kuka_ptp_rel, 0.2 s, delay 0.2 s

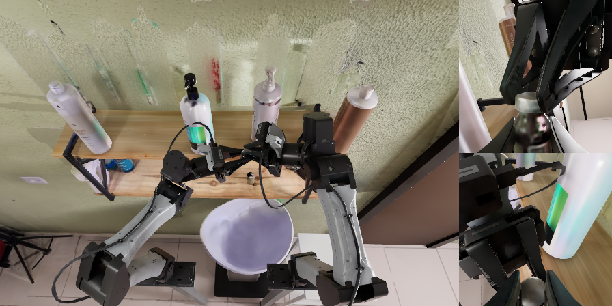R joints 9 69 92 -58 -58 -40, 234 -45 429, 28 91 -30, 96 -24 16, 19. L joints -27 66 47 36 50 1, 242 -39 394, 20 -96 18, -94 -24 -24, 23. Camera -144 -17 990, 55 3 -83, 2 -100 -2

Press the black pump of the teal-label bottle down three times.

R: PTP_REL {A1 4.48, A2 -4.48, A3 -3.52, A4 5.19, A5 9.54, A6 7.29}
R: GRIP(16.5)
L: PTP_REL {A1 -6.96, A2 -1.81, A3 -3.08, A4 0.70, A5 -16.49, A6 4.31}
L: GRIP(17.2)
